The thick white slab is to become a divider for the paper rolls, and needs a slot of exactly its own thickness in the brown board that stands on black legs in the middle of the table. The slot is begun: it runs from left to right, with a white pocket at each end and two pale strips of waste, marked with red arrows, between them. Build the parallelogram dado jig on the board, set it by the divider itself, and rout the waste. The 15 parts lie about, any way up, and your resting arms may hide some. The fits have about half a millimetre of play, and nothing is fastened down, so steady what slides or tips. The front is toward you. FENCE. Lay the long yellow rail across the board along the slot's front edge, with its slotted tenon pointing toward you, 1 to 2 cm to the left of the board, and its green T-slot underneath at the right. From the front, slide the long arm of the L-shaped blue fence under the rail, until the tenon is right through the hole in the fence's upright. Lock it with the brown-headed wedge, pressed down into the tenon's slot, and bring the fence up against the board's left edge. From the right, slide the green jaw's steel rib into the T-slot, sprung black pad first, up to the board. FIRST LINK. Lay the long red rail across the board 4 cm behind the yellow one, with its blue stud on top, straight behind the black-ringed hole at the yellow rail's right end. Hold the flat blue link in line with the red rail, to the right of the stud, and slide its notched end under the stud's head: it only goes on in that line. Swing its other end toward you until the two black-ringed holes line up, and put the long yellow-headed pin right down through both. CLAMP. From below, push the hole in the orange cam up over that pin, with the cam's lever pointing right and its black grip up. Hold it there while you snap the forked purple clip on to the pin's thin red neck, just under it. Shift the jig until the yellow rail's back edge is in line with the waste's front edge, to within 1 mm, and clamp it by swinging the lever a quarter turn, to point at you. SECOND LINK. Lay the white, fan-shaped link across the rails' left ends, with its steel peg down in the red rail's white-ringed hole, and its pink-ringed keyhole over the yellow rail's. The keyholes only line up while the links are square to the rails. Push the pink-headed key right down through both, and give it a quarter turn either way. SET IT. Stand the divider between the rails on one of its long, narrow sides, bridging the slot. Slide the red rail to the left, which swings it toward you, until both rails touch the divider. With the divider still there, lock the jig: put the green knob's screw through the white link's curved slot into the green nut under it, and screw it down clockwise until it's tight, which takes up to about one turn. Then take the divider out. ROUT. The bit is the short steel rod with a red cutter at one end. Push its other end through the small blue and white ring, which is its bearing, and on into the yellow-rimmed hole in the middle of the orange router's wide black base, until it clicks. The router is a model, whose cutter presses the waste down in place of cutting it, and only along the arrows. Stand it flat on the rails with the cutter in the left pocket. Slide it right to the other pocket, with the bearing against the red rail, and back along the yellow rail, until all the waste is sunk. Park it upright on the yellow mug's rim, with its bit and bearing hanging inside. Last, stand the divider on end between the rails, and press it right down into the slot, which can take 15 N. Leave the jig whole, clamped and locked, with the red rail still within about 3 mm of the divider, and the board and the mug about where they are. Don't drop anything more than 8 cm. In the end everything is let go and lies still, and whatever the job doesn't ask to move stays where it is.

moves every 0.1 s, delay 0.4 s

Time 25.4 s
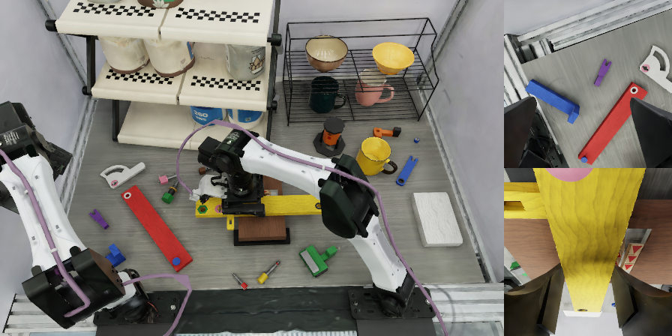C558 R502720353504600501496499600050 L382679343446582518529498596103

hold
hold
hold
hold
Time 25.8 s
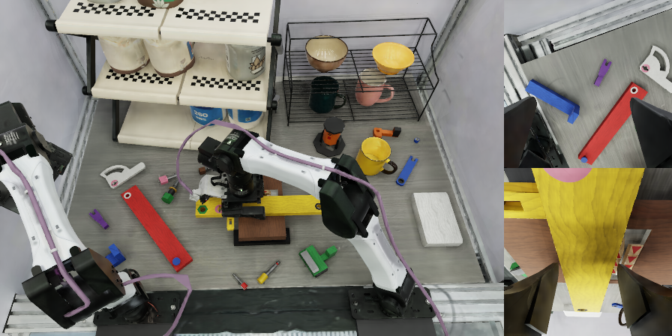C558 R502720353504600501496499600065 L382679343446582518529498596103

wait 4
R499487501 L510512493503492493467
R499475503 L519523486506484485467
R518432510505506512500 L531538477508473476477
R541395515510511523500 L541548470508465470500
R567397518509518525500 L548550468506459467500
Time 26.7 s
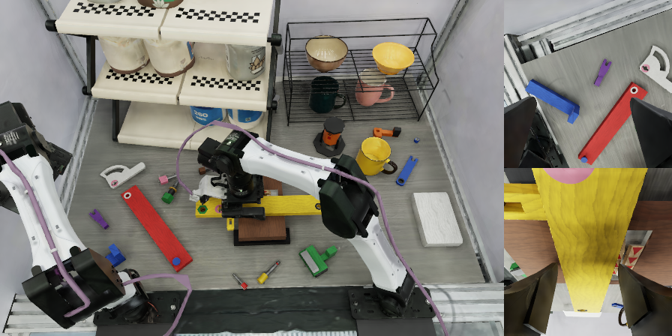C558 R502720353504600501496499600066 L382679344446582518529498596098

R583409523508523527500 L552548468505456465500
R587445515503524522500 L552545469503453466500
R580478507498522518500 L553543469501452466500
R571490500499521519500 L548547474499457470500
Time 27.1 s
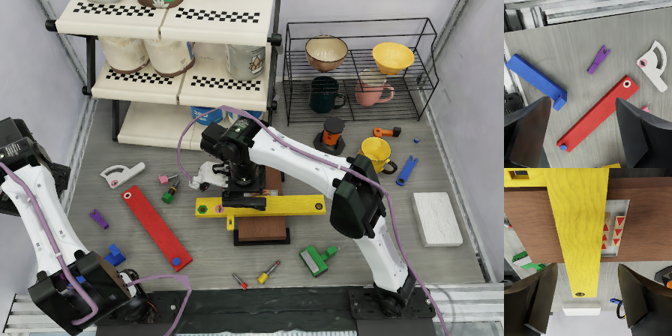C558 R504704356493600507501493600066 L388688339457589514505487599070

R568487496504522522500 L543552478498461473500
R567485489510524524500 L531552484497473480500
R564486485513525525500 L520547491498483488500
R557498481514525524500 L510529498500491494500
